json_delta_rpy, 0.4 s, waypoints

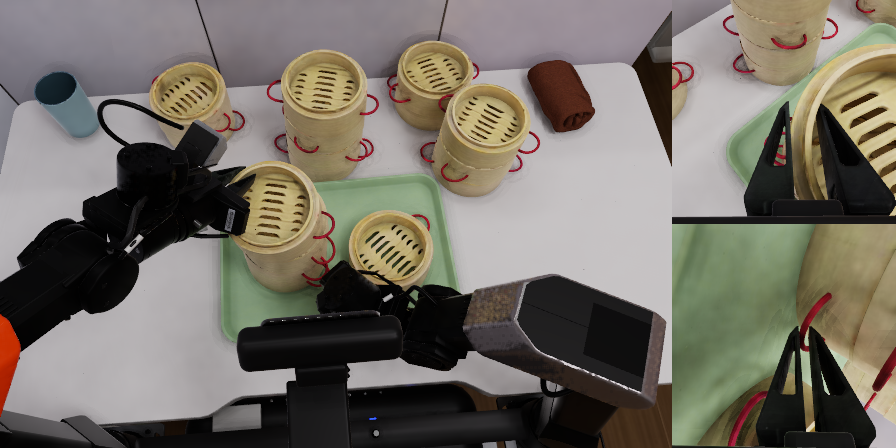R 228 -13 35, 58 48 -66, 51 42 75, 6. L 323 94 204, 67 -55 -51, -64 -77 0, 16. Camera -31 -15 832, 41 -1 -91, -7 -100 -2

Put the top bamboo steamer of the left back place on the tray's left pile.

{"right": {"position": {"x": 0.1, "y": -0.1, "z": 0.0}, "rotation": {"roll": 0.0, "pitch": 0.0, "yaw": -0.1}, "grip": 0.00}, "left": {"position": {"x": 6.5, "y": -8.1, "z": -11.7}, "rotation": {"roll": 1.7, "pitch": 2.2, "yaw": -0.1}, "grip": 0.00}}
